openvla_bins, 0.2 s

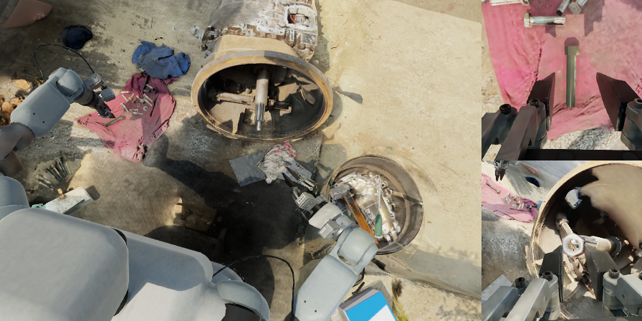R 142 36 1030, -59 -68 44, 56 -74 -37, 21. L -538 -196 1377, 13 19 97, 57 79 -23, 38. Camera 1389, 0 -24 -97

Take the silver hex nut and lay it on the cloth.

92 144 119 132 102 119 0 128 128 128 128 128 128 95
